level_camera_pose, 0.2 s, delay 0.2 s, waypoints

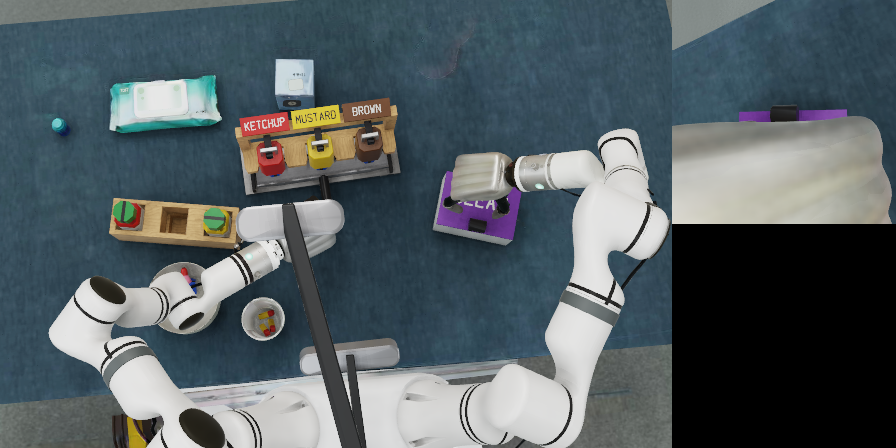R 252 1450 297, 10 84 -54, -95 24 20, 53, tips -20 89 127, -33 138 146, -32 81 87, -42 81 67, -56 83 54. L -49 1510 299, -4 87 50, 98 -6 18, 38, tips -3 92 123, 13 130 146, 18 80 84, 35 78 77, 50 82 63. Camera 1569, 0 98 19, 100 0 0
R563863324510584446405524520053t500500500i500500500m500500500r500500500l500500500 L488877325496587550598494518038t500500500i500500500m500500500r500500500l500500500

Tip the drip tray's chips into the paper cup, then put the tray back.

done
